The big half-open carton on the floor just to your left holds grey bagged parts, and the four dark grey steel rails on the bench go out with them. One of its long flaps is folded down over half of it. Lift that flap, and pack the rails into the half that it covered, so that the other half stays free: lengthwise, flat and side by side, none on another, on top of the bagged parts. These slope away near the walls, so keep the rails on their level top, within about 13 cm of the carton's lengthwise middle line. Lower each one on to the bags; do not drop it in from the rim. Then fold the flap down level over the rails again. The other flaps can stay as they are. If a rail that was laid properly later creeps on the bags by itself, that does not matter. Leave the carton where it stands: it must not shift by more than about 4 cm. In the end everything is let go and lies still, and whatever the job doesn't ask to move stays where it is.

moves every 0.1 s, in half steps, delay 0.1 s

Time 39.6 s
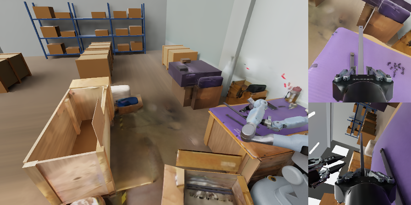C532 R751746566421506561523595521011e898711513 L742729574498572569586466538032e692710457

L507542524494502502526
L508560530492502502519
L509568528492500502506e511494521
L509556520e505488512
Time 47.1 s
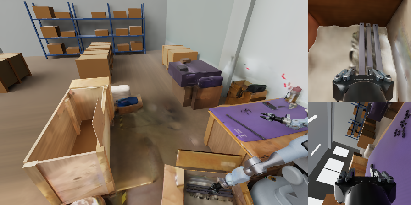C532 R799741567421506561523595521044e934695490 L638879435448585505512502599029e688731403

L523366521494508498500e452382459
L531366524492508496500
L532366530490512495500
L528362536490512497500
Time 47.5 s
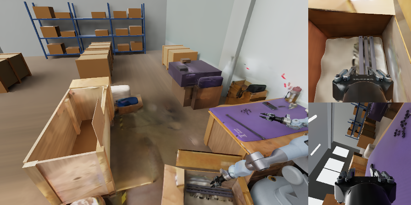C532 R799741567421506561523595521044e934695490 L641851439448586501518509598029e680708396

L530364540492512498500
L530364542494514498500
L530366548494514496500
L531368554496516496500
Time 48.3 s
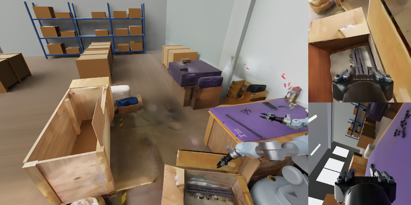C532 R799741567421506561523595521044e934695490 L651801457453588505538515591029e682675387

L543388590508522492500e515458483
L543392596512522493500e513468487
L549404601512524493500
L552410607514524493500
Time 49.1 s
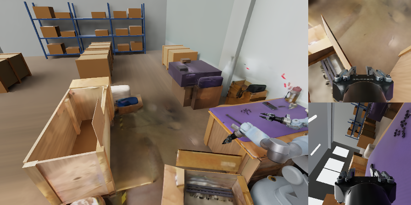C532 R799741567421506561523595521044e934695490 L674764501472589535568492573029e681680387

L574442614518522491500
L580446614518522491500
L586452609516520493500
L593454607514518495500
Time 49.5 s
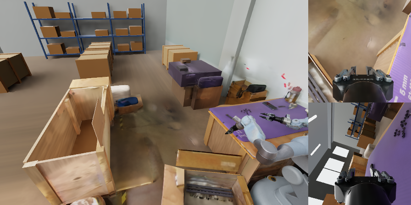C532 R799741567421506561523595521044e934695490 L688755520482587547576482562029e679696398

L605462600512518495500
L609468598512516497500
L616480588510514499500
L624488583508512498500e524540615
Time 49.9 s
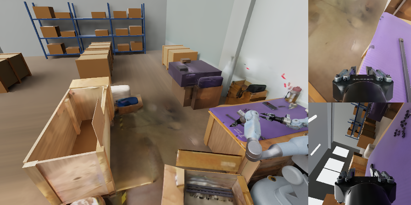C532 R799741567421506561523595521044e934695490 L713749541490583555583476551029e682716422

L626496573506510500500e528522614
L625500567506508504500
L629510557504508504500
L626514551500506504500e548506609
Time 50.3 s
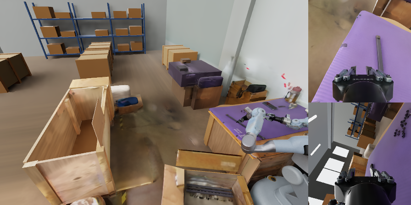C532 R799741567421506561523595521044e934695490 L738750554491581558586476546029e689721443

L594514535500504504500e534482582
L565510525500502506500
L551512519
L555510517500500504500e520470547
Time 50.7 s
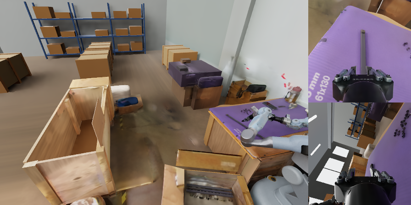C532 R799741567421506561523595521044e934695490 L751752558490581558587478545029e694720456

L528506509e509472528
L510500505
hold
hold
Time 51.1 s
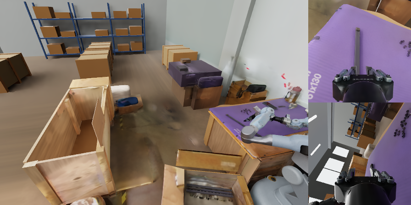C532 R799741567421506561523595521044e934695490 L754753560489581558587480545029e697717461

hold
L496526508494500506527
L491552514487502513527
L491568514483502519519e520474537
L489568513483500519505e522464543
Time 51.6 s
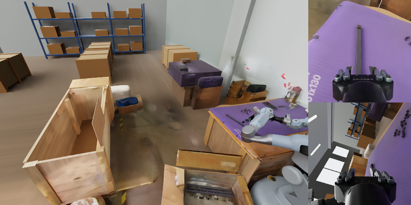C532 R799741567421506561523595521044e934695490 L753763562482584551589492546054e700716465

L491550512487500515500
L494538506491498512500
L498518502496500508500e509480517
L500506500e502480508
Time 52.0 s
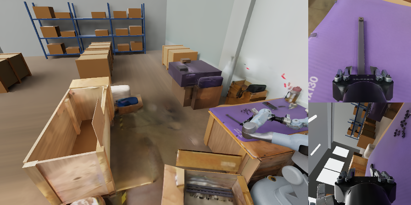C532 R799741567421506561523595521044e934695490 L753769563476585547589500546054e702712469

hold
hold
hold
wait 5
L500502498500498500460
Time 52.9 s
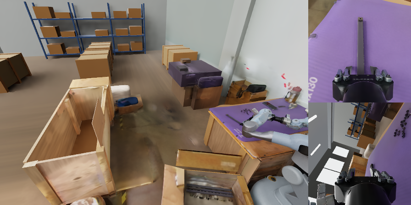C532 R799741567421506561523595521044e934695490 L753769563475585547589500546050e702710470

L498502498500498500460
L502502500500500500460e496464506
L504500500500502500473e494452508
L500498500500502500480
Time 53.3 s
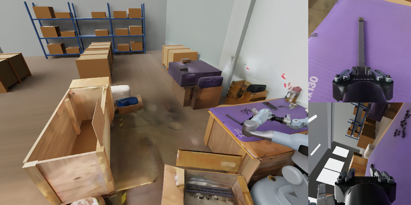C532 R799741567421506561523595521044e934695490 L752769563475585547589501546022e702707471

L502498500500500500480
L502476500500500500479e498446508
L502454500e496424508
L496430506
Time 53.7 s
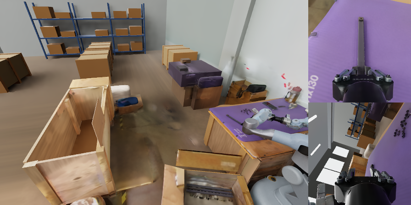C532 R799741567421506561523595521044e934695490 L753767562476586545589501546022e701701471

L493422510
L498436508
L500450508e500432500
L500472504e500440500
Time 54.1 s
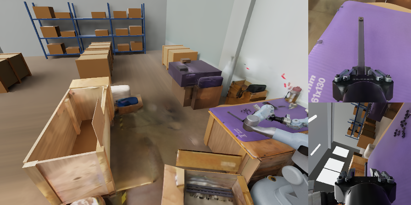C532 R799741567421506561523595521044e934695490 L753757562476586545589501546022e701693472

L492478508
L498490504
L498492504
L498490506
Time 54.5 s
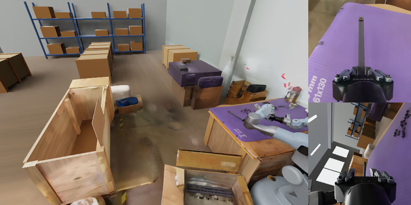C532 R799741567421506561523595521044e934695490 L753755562475585546589501546022e701689472

L498490506
L498492504
hold
hold
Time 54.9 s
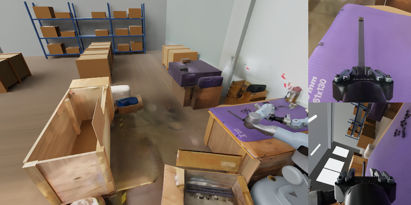C532 R799741567421506561523595521044e934695490 L753754563475585547589501546022e700688471

hold
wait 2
L477498487500496498490
L453496476500494498490
L416490458502490496490
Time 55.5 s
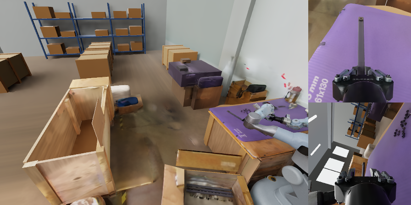C532 R799741567421506561523595521044e934695490 L747754561475585546587500549022e697687466

L399486445504488494490e435480406
L381484436504484496490e432480388
L381482436504484496490
L383484436504486496490
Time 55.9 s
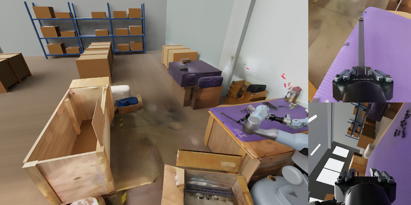C532 R799741567421506561523595521044e934695490 L724751549473585545582495558022e685685447

L381486436504486496490
L383486436504486494490
L381486436504484494490
L383490432504482496490
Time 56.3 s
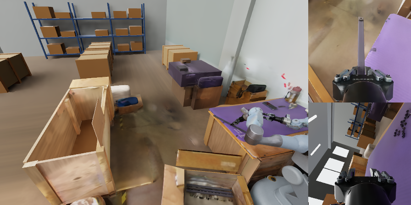C532 R799741567421506561523595521044e934695490 L699749535471585544575491566022e678687423

L386494430504482498490
L388504426502482500490
L388512424500482500490
L394526418498480500490
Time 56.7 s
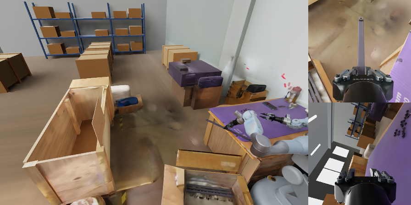C532 R799741567421506561523595521044e934695490 L673750518465584541564489576022e678690399

L394534412496478502490
L405548407494478504490
L411558407492476506490
L423572404490476505490
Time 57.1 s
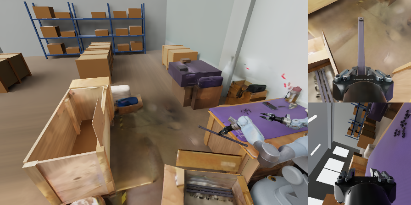C532 R799741567421506561523595521044e934695490 L653759500457584532551493586022e681691386

L431578402488476507490
L443590399485476509490
L453596403483476509490
L465604402482478509490e495480510
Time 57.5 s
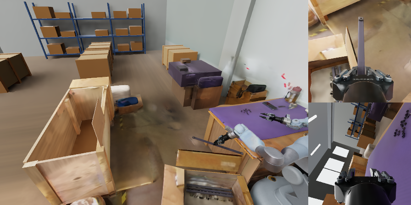C532 R799741567421506561523595521044e934695490 L643774483448583518537503593022e682690382

L471606404481478511490e491482526
L483614405479480511490
L489616407477480511490
L493618411479482511490
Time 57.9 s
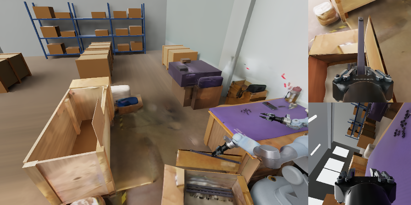C532 R799741567421506561523595521044e934695490 L638798463439579497519518597022e680690390

L494616416482482509490
L496618418486486507490
L496618424490488505490
L496620426492490502490
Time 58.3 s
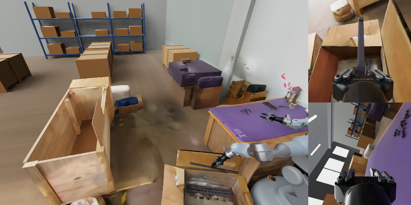C532 R799741567421506561523595521044e934695490 L638818451437576487508524597022e678695401

L494618432496492500490
L491616435500496498490
L493618438502498498490
L493618442506500496490e511566511
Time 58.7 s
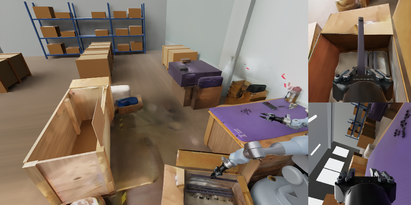C532 R799741567421506561523595521044e934695490 L637842440439578486505521598022e678705410

L495618446508502494490e516572497
L493616444513502491490
L497618450515504489490
L492610456515504491490
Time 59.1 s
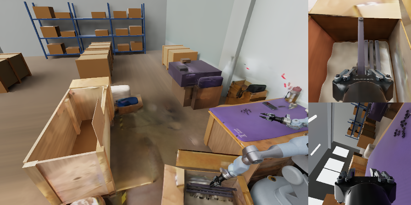C532 R799741567421506561523595521044e934695490 L637869433445584499510508599021e682721410

L492608460515506491490e536584470
L492588470510504495490e538580464
L490572467504500498490
L493556488
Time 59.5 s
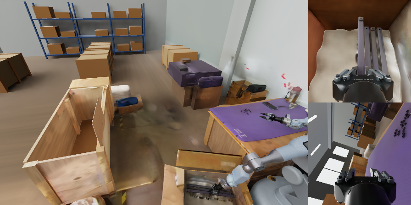C532 R799741567421506561523595521044e934695490 L637886429449586506513500599021e689735408

L496546496
L496536498e531544486
L494530496e529540479
L495518488
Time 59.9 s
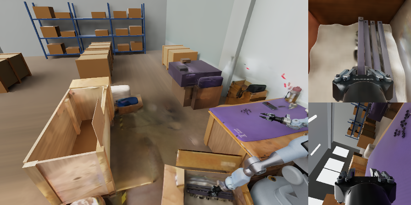C532 R799741567421506561523595521044e934695490 L637893430449586507513500599021e694742407

L497506490
L498500494
L502502494
L502502494
